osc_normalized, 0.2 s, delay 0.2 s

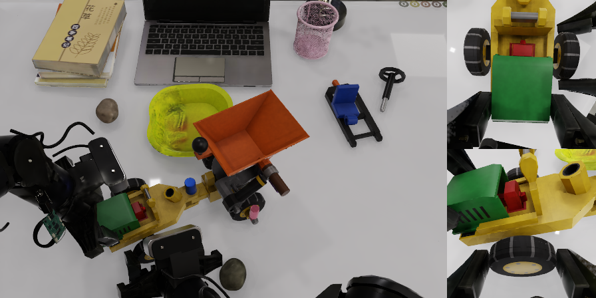R 280 69 34, 72 49 -49, 42 -87 -26, 64. L 313 146 88, 13 -27 -95, -91 -42 0, 54. Camera 6 -37 726, 56 -1 -83, -1 -100 0

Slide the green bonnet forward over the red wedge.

[0.000, 0.000, 0.000, 0.003, 0.002, -0.002, -0.26, 0.005, -0.006, 0.000, 0.000, 0.000, 0.000, 0.71]
